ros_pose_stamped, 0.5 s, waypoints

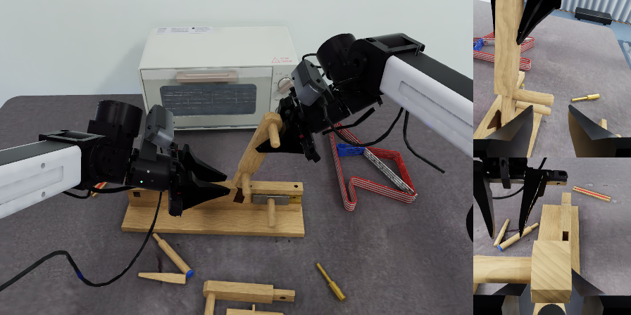R 421 -27 202, -2 82 -57, 100 0 -3, 18. L 364 44 168, 7 -93 -37, -98 -13 14, 32. Camera -38 32 606, 73 -3 -69, -3 -100 0
right_pose: {position: {x: 0.4209, y: -0.0273, z: 0.2021}, orientation: {x: -0.631, y: -0.623, z: -0.316, w: 0.337}}
right_gripper: {position: 0.0179}
left_pose: {position: {x: 0.3644, y: 0.0445, z: 0.1677}, orientation: {x: 0.646, y: -0.516, z: 0.382, w: 0.412}}
left_gripper: {position: 0.0319}

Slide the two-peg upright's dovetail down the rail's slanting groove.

right_pose: {position: {x: 0.4381, y: -0.0307, z: 0.1891}, orientation: {x: -0.666, y: -0.619, z: -0.304, w: 0.285}}
right_gripper: {position: 0.0000}
left_pose: {position: {x: 0.3642, y: 0.0446, z: 0.1671}, orientation: {x: 0.647, y: -0.518, z: 0.382, w: 0.408}}
left_gripper: {position: 0.0323}
